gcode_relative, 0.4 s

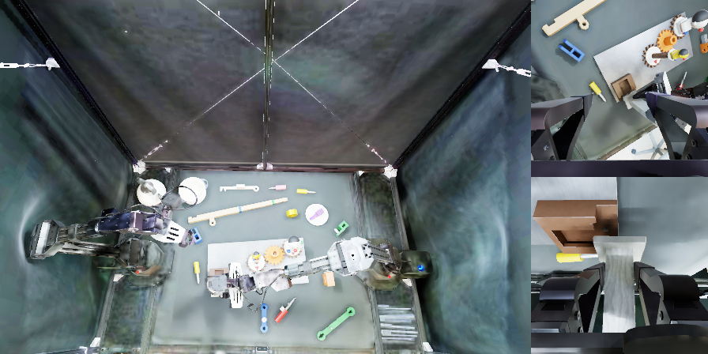R -109 162 75, -5 69 -72, -100 -7 -1, 28. L 22 266 280, 6 -39 -92, -33 -88 35, 60. Camera -232 12 1256, 45 -1 -90, 1 -100 2

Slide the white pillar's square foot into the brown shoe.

T1 G91 G1 X-0.6 Y-2.0 Z-1.3 A0.6 B-0.2 C-0.6 S0.0
T2 G91 G1 X0.2 Y0.0 Z-0.2 A0.0 B0.0 C0.0 S60.8
